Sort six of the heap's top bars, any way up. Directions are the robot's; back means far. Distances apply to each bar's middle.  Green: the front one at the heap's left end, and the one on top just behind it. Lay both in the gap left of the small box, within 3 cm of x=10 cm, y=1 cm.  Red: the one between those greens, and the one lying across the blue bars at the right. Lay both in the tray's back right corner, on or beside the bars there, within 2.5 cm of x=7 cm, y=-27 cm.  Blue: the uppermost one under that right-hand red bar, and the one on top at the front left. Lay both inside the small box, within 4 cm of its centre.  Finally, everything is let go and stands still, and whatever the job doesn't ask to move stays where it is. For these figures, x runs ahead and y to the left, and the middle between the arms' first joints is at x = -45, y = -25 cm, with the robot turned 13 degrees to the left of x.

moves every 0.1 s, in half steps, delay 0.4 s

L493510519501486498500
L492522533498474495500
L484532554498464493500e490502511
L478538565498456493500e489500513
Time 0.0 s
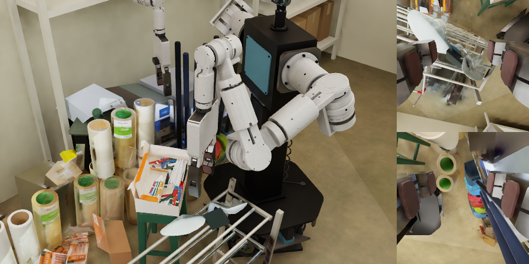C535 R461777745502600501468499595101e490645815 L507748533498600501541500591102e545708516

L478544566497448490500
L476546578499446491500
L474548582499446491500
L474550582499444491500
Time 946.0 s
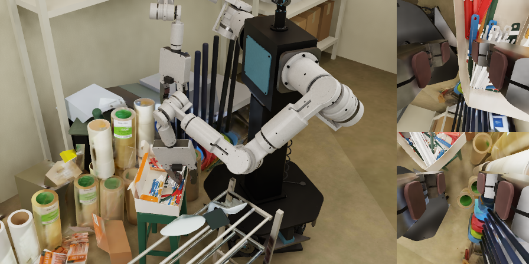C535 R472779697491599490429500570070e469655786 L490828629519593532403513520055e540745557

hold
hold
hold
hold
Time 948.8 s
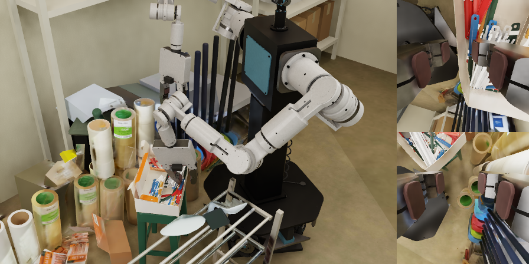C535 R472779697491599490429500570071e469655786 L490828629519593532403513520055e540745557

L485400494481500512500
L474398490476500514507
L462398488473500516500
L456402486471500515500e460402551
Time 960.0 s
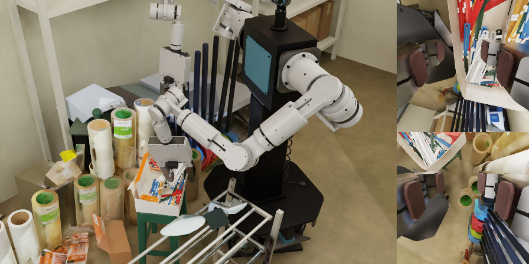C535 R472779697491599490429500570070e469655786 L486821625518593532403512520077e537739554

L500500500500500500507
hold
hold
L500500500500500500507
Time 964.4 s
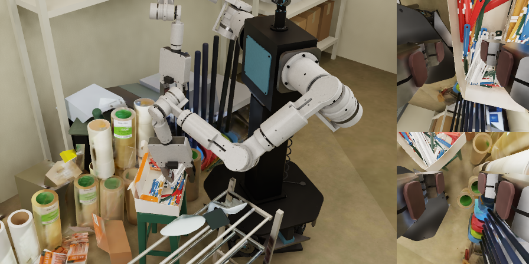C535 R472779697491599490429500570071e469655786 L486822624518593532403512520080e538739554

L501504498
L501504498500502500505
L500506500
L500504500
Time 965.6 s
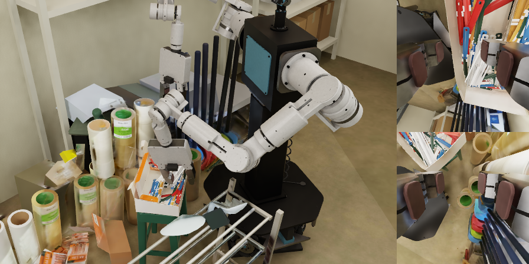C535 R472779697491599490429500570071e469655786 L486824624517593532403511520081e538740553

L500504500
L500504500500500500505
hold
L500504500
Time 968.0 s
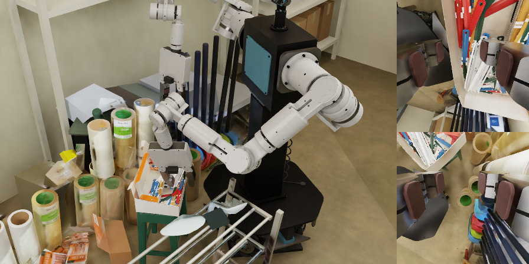C535 R472779697491599490429500570071e469655786 L486827624517593532403511520079e539742554

L504500501
L504500501
L504502501
L504502501
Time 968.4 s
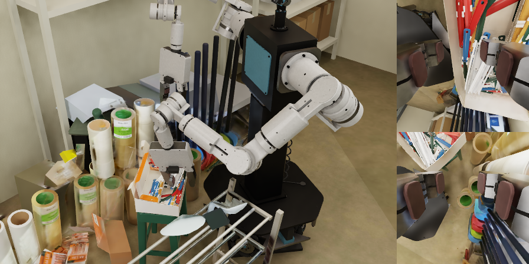C535 R472779697491599490429500570071e469655786 L487827624517593532402511519080e540742553

L506500502
L506500502
L506500502
L504500501
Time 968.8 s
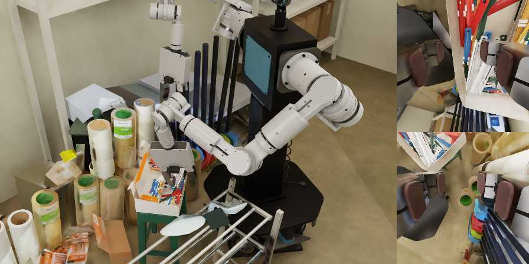C535 R472779697491599490429500570070e469655786 L487827625517593532402511519080e540743553

hold
hold
hold
hold
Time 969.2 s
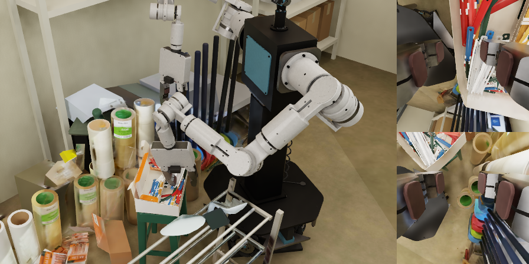C535 R472779697491599490429500570071e469655786 L488827625517593532402511519080e540744553

hold
hold
hold
hold
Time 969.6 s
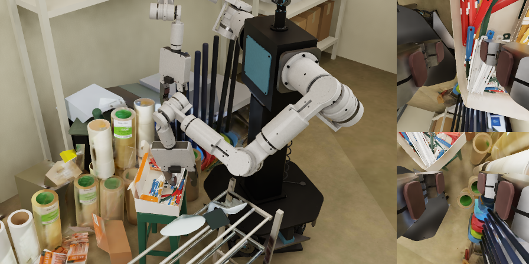C535 R472779697491599490429500570070e469655786 L488827625517593532402511519080e540744553

hold
hold
hold
hold
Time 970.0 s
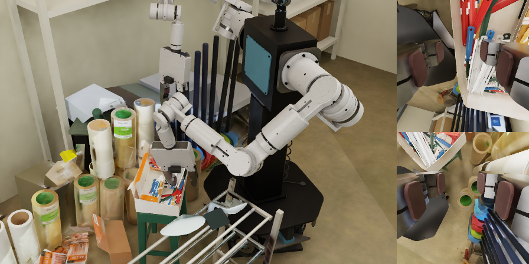C535 R472779697491599490429500570070e469655786 L488827625517593532402511519080e540744553

hold
hold
hold
hold
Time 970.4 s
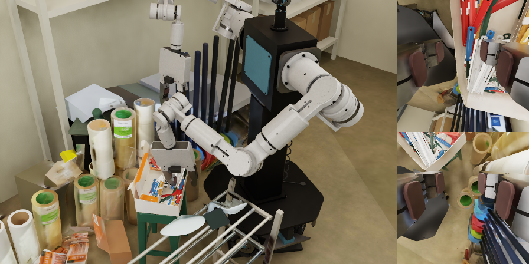C535 R472779697491599490429500570071e469655786 L488827625517593532402511519080e540744553

hold
hold
hold
hold
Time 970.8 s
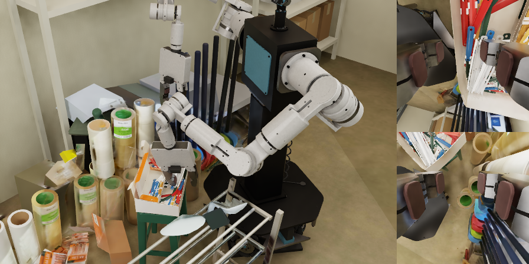C535 R472779697491599490429500570070e469655786 L488827625517593532402511519080e540744553

hold
hold
hold
hold
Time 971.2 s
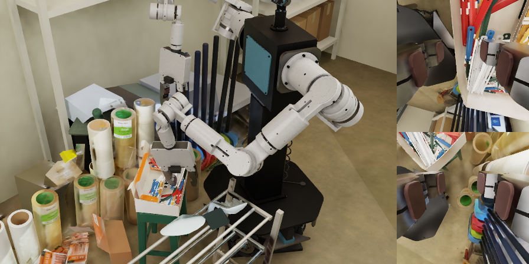C535 R472779697491599490429500570070e469655786 L488827625517593532402511519080e540744553

hold
hold
hold
hold
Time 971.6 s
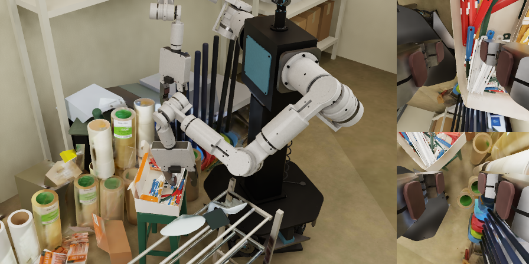C535 R472779697491599490429500570071e469655786 L488827625517593532402511519080e540744553

hold
hold
hold
hold
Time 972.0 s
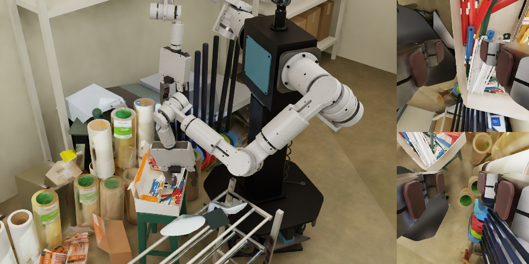C535 R472779697491599490429500570070e469655786 L488827625517593532402511519080e540744553

hold
hold
hold
hold
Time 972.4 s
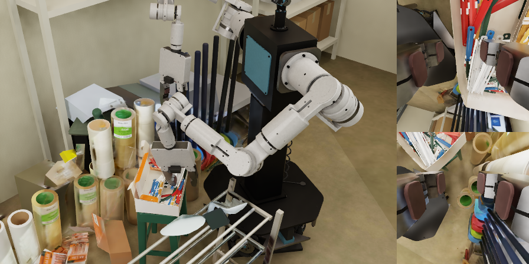C535 R472779697491599490429500570070e469655786 L488827625517593532402511519080e540744553

hold
hold
hold
hold
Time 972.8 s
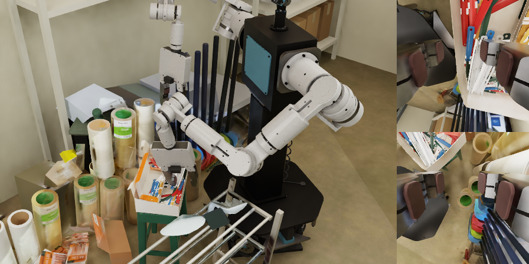C535 R472779697491599490429500570071e469655786 L488827625517593532402511519080e540744553

hold
hold
hold
hold
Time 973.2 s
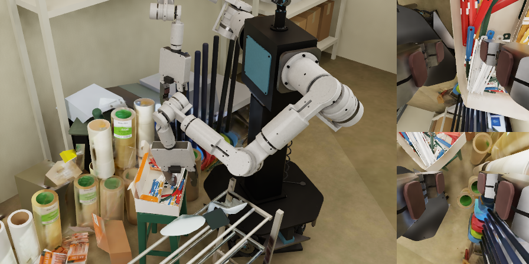C535 R472779697491599490429500570070e469655786 L488827625517593532402511519080e540744553

hold
hold
hold
hold
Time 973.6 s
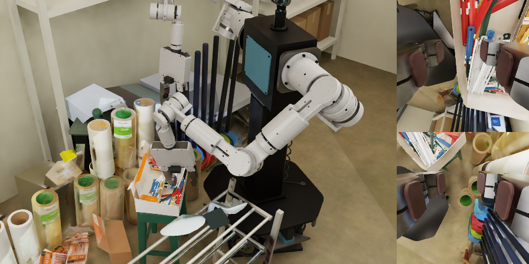C535 R472779697491599490429500570070e469655786 L488827625517593532402511519080e540744553

hold
hold
hold
hold
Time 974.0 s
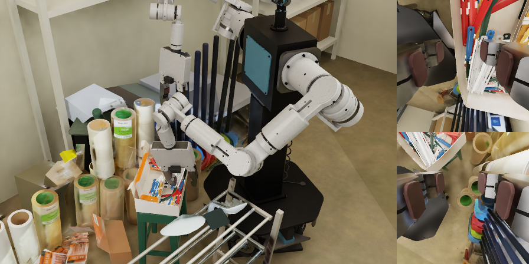C535 R472779697491599490429500570071e469655786 L488827625517593532402511519080e540744553

hold
hold
hold
hold
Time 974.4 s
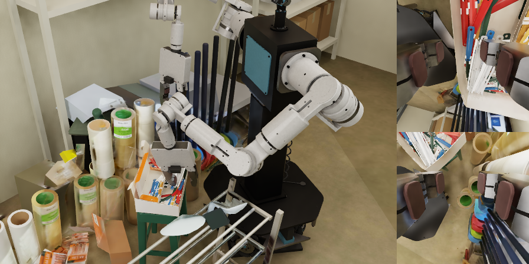C535 R472779697491599490429500570070e469655786 L488827625517593532402511519080e540744553

hold
hold
hold
hold
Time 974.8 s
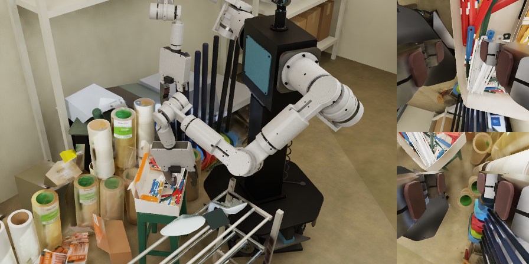C535 R472779697491599490429500570070e469655786 L488827625517593532402511519080e540744553

hold
hold
L498494499
L496490501
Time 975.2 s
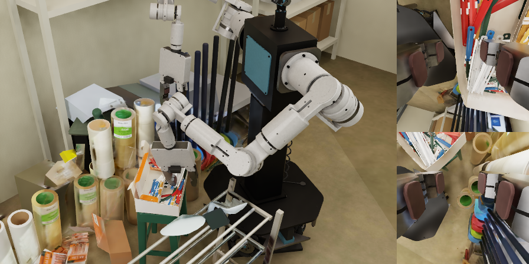C535 R472779697491599490429500570071e469655786 L488827625517593532402511519080e540744553

L501488503
L509486503
L519492507
L524498509
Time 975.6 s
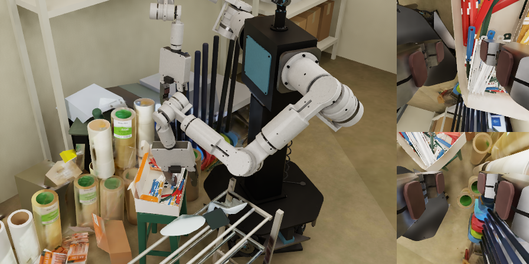C535 R472779697491599490429500570070e469655786 L489827625517593532403511519080e540744553

L516500504
L504500501
hold
hold
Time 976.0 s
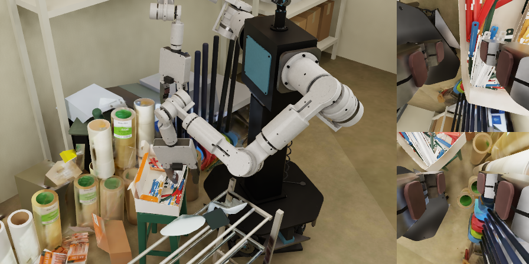C535 R472779697491599490429500570070e469655786 L491825626517593532402511519080e541744552

hold
hold
hold
hold
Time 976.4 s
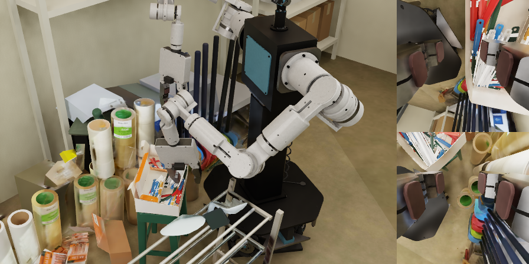C535 R472779697491599490429500570071e469655786 L492825626517593532403511519080e542745552

hold
hold
hold
hold
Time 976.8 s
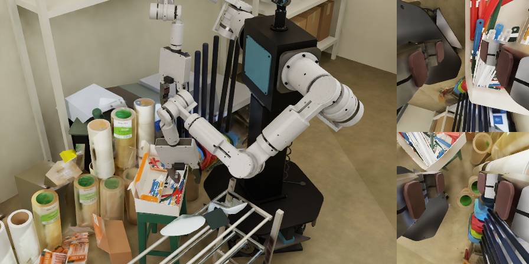C535 R472779697491599490429500570070e469655786 L492825626517593532403511519080e542745552

hold
hold
hold
hold
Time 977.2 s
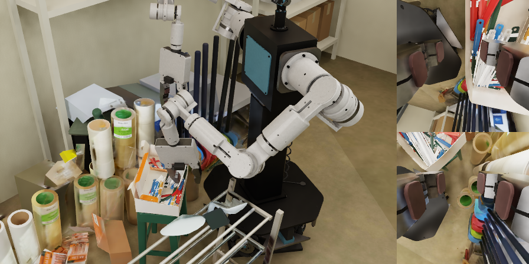C535 R472779697491599490429500570070e469655786 L492825626517593532403511519080e542745552

hold
hold
hold
hold
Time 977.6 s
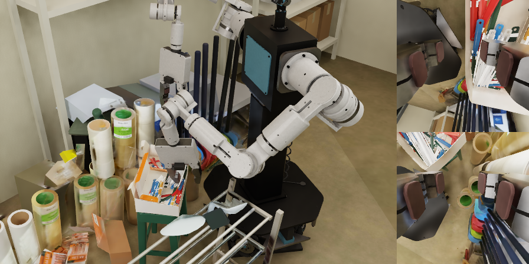C535 R472779697491599490429500570071e469655786 L492825626517593532403511519080e542745552

hold
hold
hold
hold
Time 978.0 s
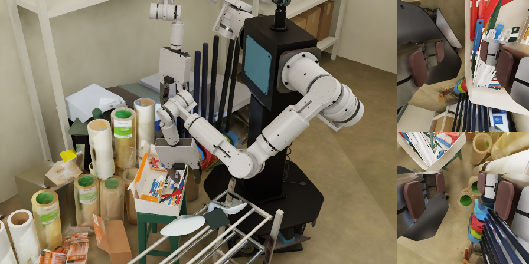C535 R472779697491599490429500570070e469655786 L492825626517593532403511519080e542745552

hold
hold
hold
hold
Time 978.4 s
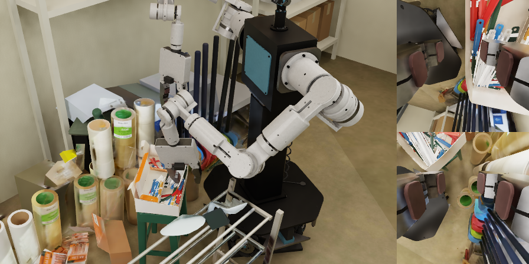C535 R472779697491599490429500570070e469655786 L492825626517593532403511519080e542745552

hold
hold
hold
hold
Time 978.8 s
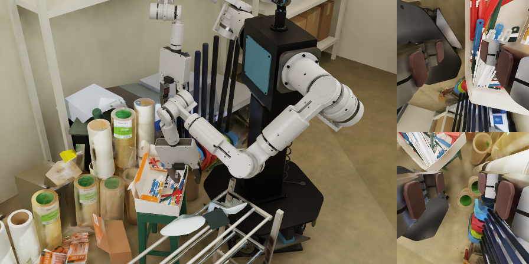C535 R472779697491599490429500570071e469655786 L492825626517593532403511519080e542745552

hold
hold
hold
hold
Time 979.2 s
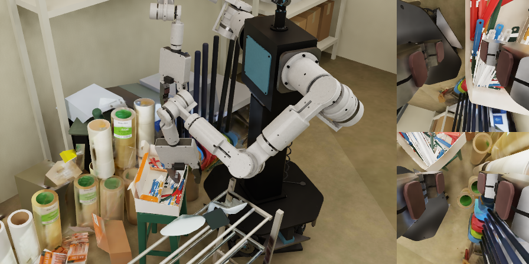C535 R472779697491599490429500570070e469655786 L492825626517593532403511519080e542745552

hold
hold
hold
hold
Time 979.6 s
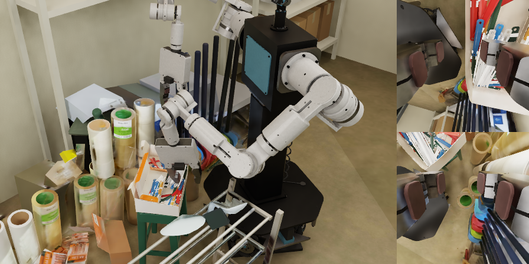C535 R472779697491599490429500570070e469655786 L492825626517593532403511519080e542745552

hold
hold
hold
hold
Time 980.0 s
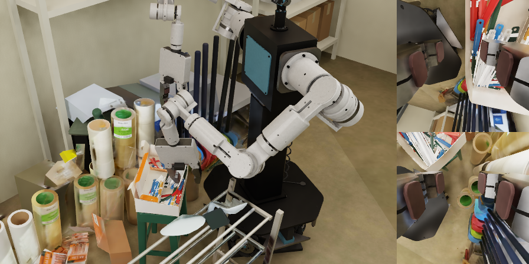C535 R472779697491599490429500570071e469655786 L492825626517593532403511519080e542745552

hold
hold
hold
hold
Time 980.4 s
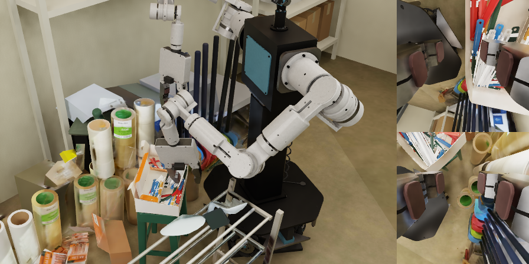C535 R472779697491599490429500570070e469655786 L492825626517593532403511519080e542745552

hold
hold
hold
hold
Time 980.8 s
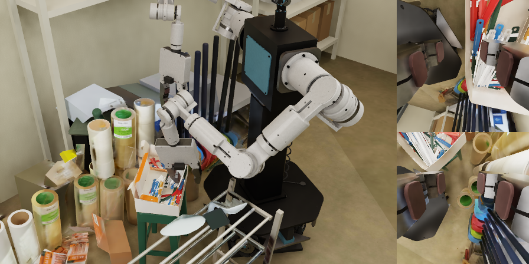C535 R472779697491599490429500570070e469655786 L492825626517593532403511519080e542745552

hold
hold
hold
hold
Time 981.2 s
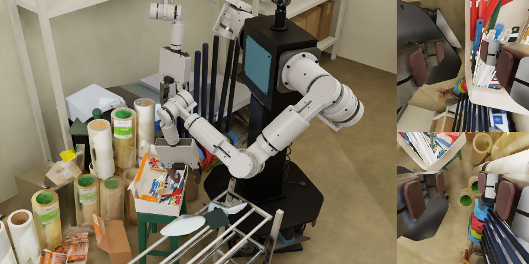C535 R472779697491599490429500570071e469655786 L492825626517593532403511519080e542745552

L502502501
L502504501
L504504501
L504504499
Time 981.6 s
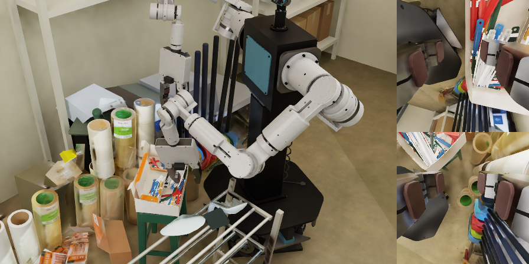C535 R472779697491599490429500570070e469655786 L492825626517593532403511519080e542745552

L503504499
hold
L500504500
L500506500
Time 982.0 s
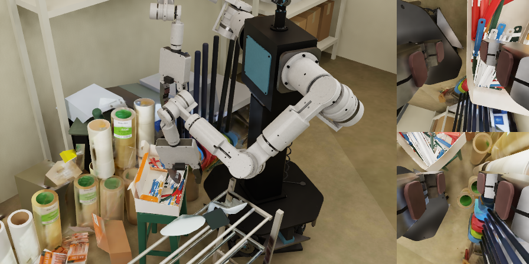C535 R472779697491599490429500570070e469655786 L493825627517593532403511520080e542746552

L502502501
L502502501
L500504500e503508510
L500504500e503508510
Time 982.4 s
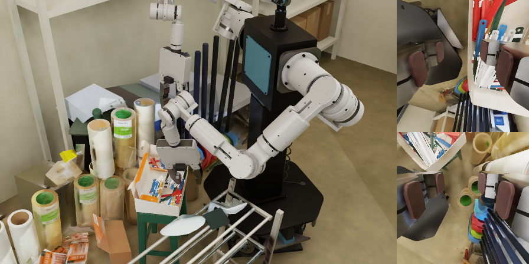C535 R472779697491599490429500570071e469655786 L494826626517593532403512519080e542746552

L501504503
hold
L500504500
hold
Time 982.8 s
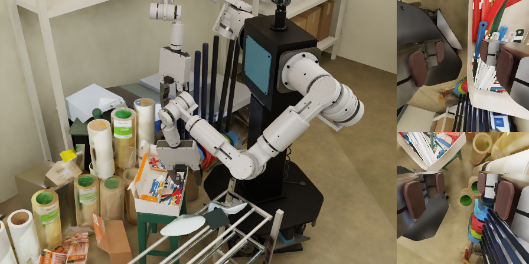C535 R472779697491599490429500570070e469655786 L494827626517593532403511519080e543747552

L500504500
hold
L500504500
hold
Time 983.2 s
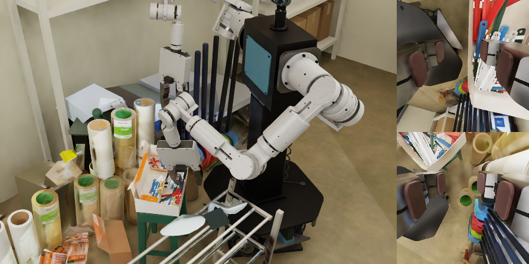C535 R472779697491599490429500570070e469655786 L494827626517593532403511520080e543748553

L500500500
hold
hold
hold
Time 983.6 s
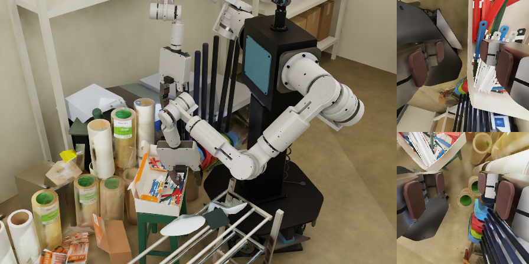C535 R472779697491599490429500570071e469655786 L494828626517593532403511520080e543748553

hold
L499500502
L499500504
L498500506
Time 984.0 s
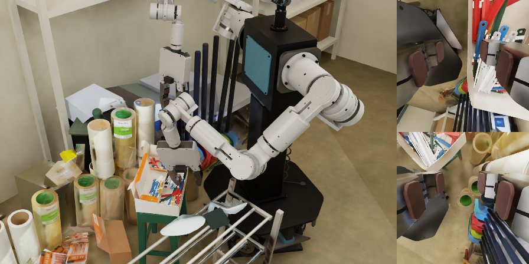C535 R472779697491599490429500570070e469655786 L494828626517593532403511520080e543748553

L500500506
L500500506
L500500506
hold
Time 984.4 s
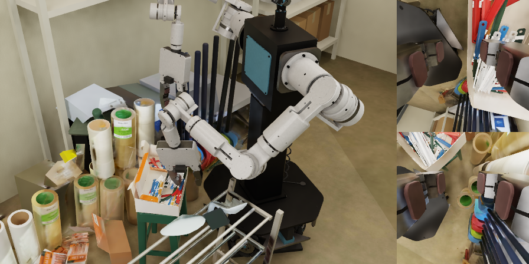C535 R472779697491599490429500570070e469655786 L493828627517593532403511519079e543748553

L499498504
L499498504
L501500504
L500500506
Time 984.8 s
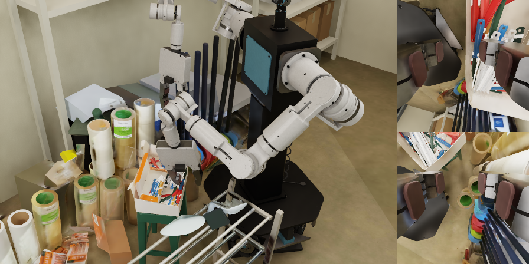C535 R472779697491599490429500570071e469655786 L493828627517593531402511519079e543748554

L498500506
L498498506
L500498506
hold
